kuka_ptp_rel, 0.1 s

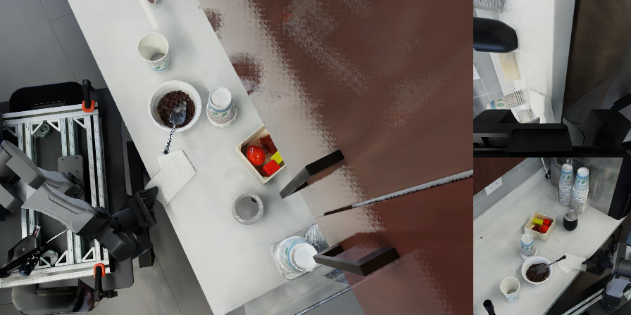R joints -48 84 19 -4 -49 29, 224 -37 10, 72 32 -61, -57 -23 -79, 50. Camera 444 -199 1246, 3 19 -98, 99 -12 1

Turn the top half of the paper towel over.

PTP_REL {A1 -0.06, A2 -0.07, A3 0.08, A4 -0.22, A5 -0.01, A6 -0.09}
GRIP(49.6)
